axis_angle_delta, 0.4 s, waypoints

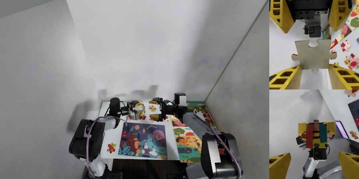R 331 -46 220, 19 96 -21, -51 -8 -86, 80. L 365 14 187, 30 -95 -9, -51 -7 -86, 44. Camera -97 28 821, 71 4 -71, 3 -100 -3

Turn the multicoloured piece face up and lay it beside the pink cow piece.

right rotation: -0.52 -0.23 -0.82 0.1; gripper: 8.1
left position: 0.3 0.2 0.5; rotation: 0.01 0.02 1.00 0.5; gripper: 3.3
